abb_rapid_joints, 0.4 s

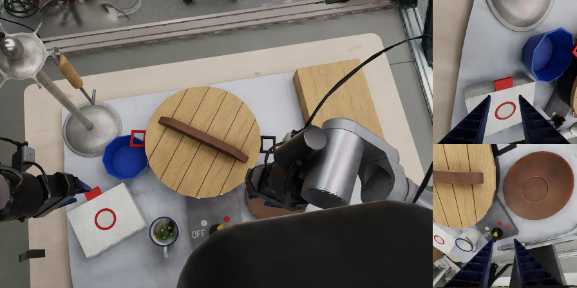R joints -21 -34 34 -127 -45 96 -2, 228 -79 168, 5 26 -96, -49 -83 -25, 34. L joints -7 35 7 -93 55 87 72, 311 306 105, 15 -34 -93, 31 -88 37, 45. Camera 140 26 967, 26 -4 -96, -16 -99 0
T_ROB_R: MoveAbsJ [-20.8,-34.3,34.3,-127.3,-45.2,96.4,-2.4], vmax, fine, tool0;
T_ROB_R: g_MoveTo 34.2;
T_ROB_L: MoveAbsJ [-7.0,35.4,7.4,-93.4,55.4,87.5,71.7], vmax, fine, tool0;
T_ROB_L: g_MoveTo 45.1;

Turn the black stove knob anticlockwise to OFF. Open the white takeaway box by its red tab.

T_ROB_R: MoveAbsJ [-26.4,-24.3,47.1,-120.2,-34.6,100.6,13.2], vmax, fine, tool0;
T_ROB_R: g_MoveTo 33.6;
T_ROB_L: g_MoveTo 44.7;
